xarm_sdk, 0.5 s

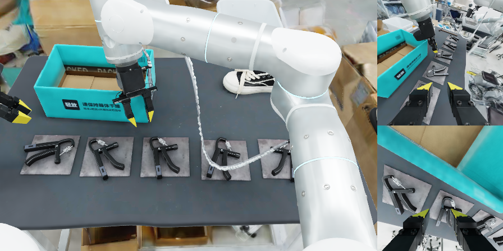R 773 108 103, -35 -17 -92, 44 -90 -1, 43. L 671 379 241, 7 -62 -78, -93 -33 18, 32. Camera 141 -4 849, 63 -3 -77, -2 -100 2
right.set_servo_cartesian([772.7, 108.2, 102.5, -179.6, 23.1, 26.0])
right.set_gripper_position(427)
left.set_servo_cartesian([670.6, 378.8, 241.5, 167.1, -36.7, -62.7])
left.set_gripper_position(314)

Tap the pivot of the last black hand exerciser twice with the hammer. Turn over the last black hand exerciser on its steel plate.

right.set_servo_cartesian([779.4, 88.2, 109.8, -178.8, 23.1, 26.5])
right.set_gripper_position(420)
left.set_servo_cartesian([670.7, 378.9, 241.5, 167.2, -36.7, -62.6])
left.set_gripper_position(316)
